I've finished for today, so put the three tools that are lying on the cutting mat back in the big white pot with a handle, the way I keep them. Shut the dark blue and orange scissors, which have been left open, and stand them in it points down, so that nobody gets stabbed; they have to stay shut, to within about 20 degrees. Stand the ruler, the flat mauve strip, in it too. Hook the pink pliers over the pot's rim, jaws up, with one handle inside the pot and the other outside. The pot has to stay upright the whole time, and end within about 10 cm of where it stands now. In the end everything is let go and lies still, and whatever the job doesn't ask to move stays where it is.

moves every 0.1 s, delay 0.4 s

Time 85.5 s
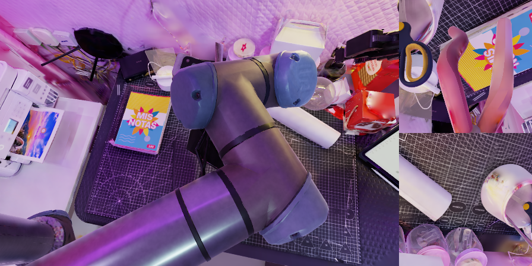C570 R564603321463584538407465487046 L481626325439566543438492422031

L502498502
L502499501
hold
hold
hold
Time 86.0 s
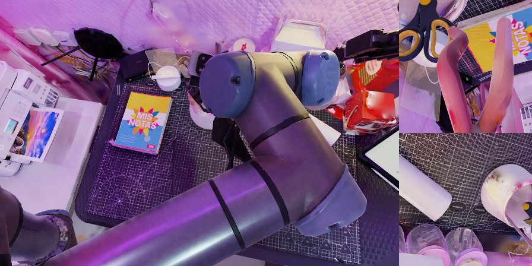C570 R564603321463584538407465487046 L484624328435561545442499418031

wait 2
L501512502
L504542505
L506581509
L503614510
L498627509
L496601506
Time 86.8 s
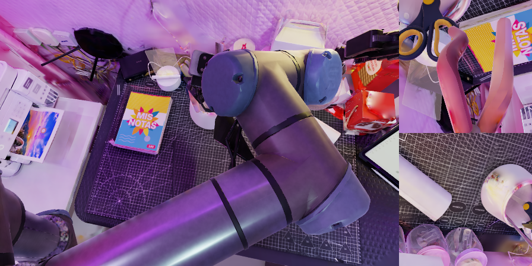C570 R564603321463584538407465487046 L485625329435561545442499418031

L493581503
L493551501
L495531501
L496517500
L497509500
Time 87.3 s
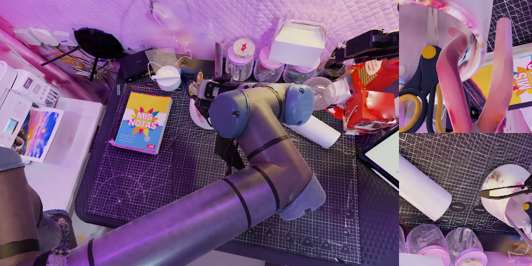C570 R564603321463584538407465487046 L486656331435561545442499418031

L498505500
L498503500
hold
hold
hold
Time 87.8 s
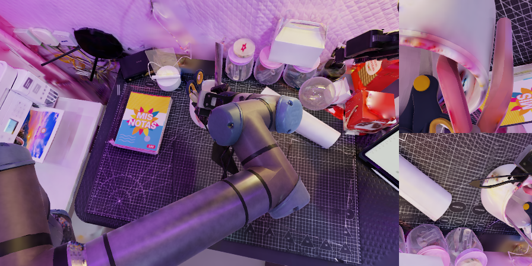C570 R564603321463584538407465487046 L485663331435561545442499418031

hold
L501500500
L501501500
hold
L501502500
L501503500
L501503500
L500503500
L500504500
L500503500
L500504500
